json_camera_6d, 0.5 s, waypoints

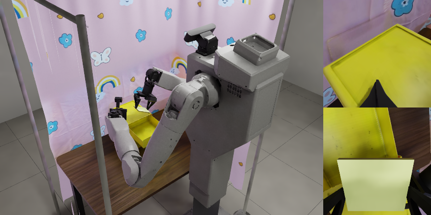R -118 1 1903, -30 92 25, -85 -14 -52, 76. L -253 28 1990, 9 -15 98, 100 6 -8, 0. Camera 1379, 0 -83 -56
{"right": {"position": [-0.118, 0.001, 1.903], "rotation": [0.439, 0.371, -0.818, -0.846, -0.137, -0.516], "gripper": 0.076}, "left": {"position": [-0.253, 0.028, 1.990], "rotation": [0.045, -0.986, -0.158, 0.995, 0.059, -0.080], "gripper": 0.000}}

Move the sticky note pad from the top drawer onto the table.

{"right": {"position": [-0.010, -0.011, 2.053], "rotation": [0.349, 0.535, -0.769, -0.849, -0.167, -0.502], "gripper": 0.069}, "left": {"position": [-0.253, 0.028, 1.990], "rotation": [0.047, -0.986, -0.159, 0.995, 0.060, -0.080], "gripper": 0.000}}
